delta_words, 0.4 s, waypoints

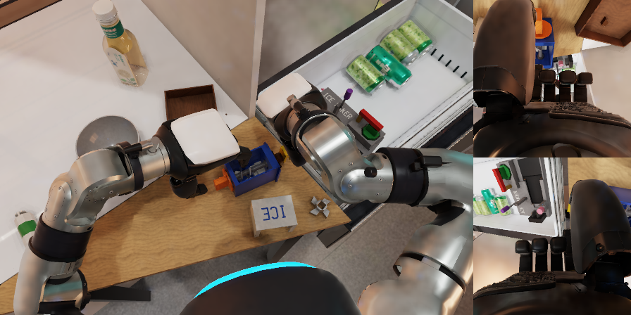R 90 529 275, -15 99 -5, -43 -2 90, 44, tips -66 69 188, -70 132 193, -56 85 122, -74 95 117, -93 101 109. L -24 526 206, 35 94 -2, -83 30 -46, 71, tips -25 -49 201, -26 -140 207, -29 -83 134, -49 -88 131, -70 -93 128. Camera 630, 0 91 41, 100 0 0

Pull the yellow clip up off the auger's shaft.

R right 3 up 6 away 9 tipaway 2 cw 1 close 4t500500500i500500500m500500500 L right 4 down 10 cw 2 tipleft 4 close 4
